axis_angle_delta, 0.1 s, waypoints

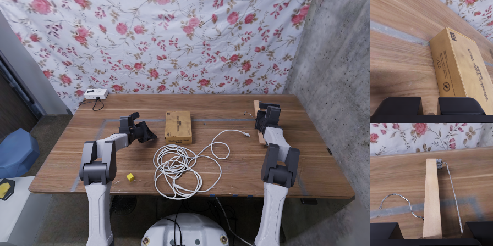R 662 -408 48, 87 -10 -49, -12 -99 0, 26. L 575 167 30, 68 -54 -50, -13 -76 64, 0. Camera -100 -29 837, 70 3 -71, 3 -100 -2

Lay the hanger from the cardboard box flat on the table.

right position: 0.2 -0.8 -2.9; rotation: -0.04 -0.36 -0.93 1.9; gripper: 0.0
left position: 0.3 -0.2 -0.3; rotation: -0.12 -0.99 0.01 0.5
